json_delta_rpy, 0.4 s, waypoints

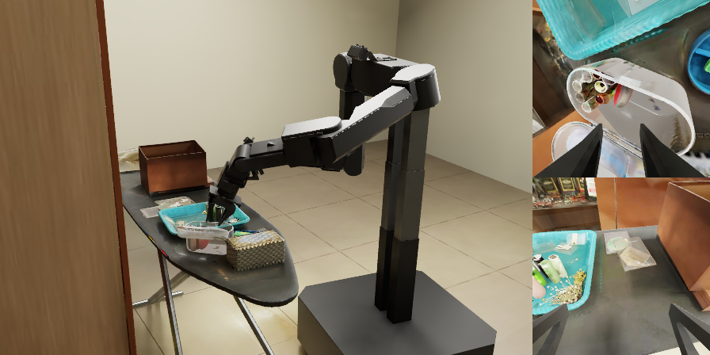R 449 -239 107, 93 -2 -36, -3 -100 -2, 99. L 629 122 99, 41 -10 -91, -87 26 -42, 36. Camera 1033 1686 823, -32 -88 -34, -94 34 0

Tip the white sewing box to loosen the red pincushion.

{"left": {"position": {"x": 3.2, "y": -0.6, "z": -1.2}, "rotation": {"roll": 8.3, "pitch": -1.7, "yaw": -23.8}, "grip": 0.37}}
